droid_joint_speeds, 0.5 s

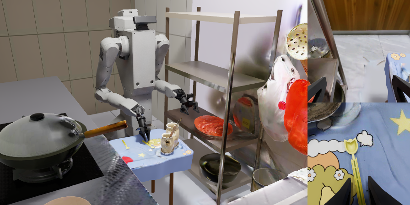R joints 25 -6 17 112 -18 -43 -27, 401 -113 40, 64 -1 -77, -2 -100 0, 23. L joints -32 5 2 -125 4 26 0, 435 245 187, 92 -1 -40, -1 -100 -1, 89. Camera 1936 -859 938, -83 43 -34, 46 89 0

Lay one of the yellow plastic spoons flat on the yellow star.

[-0.03, -0.08, 0.04, -0.12, -0.07, 0.13, 0.00, 0.73, 0.00, 0.00, 0.00, 0.00, 0.00, 0.00, 0.00, 0.01]
